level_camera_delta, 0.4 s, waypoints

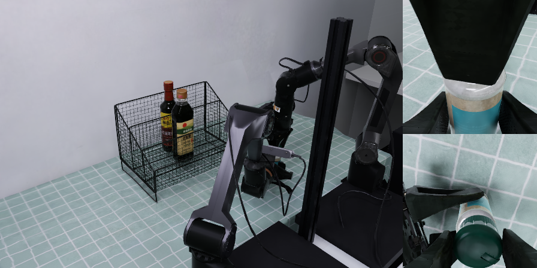R 239 635 1083, -3 100 1, 60 0 80, 40. L 238 697 1083, 41 25 88, 90 1 -43, 37. Camera 735, 0 48 88, 100 0 0

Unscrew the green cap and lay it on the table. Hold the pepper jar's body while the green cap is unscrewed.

R503503497504383498460 L500500500500500500463
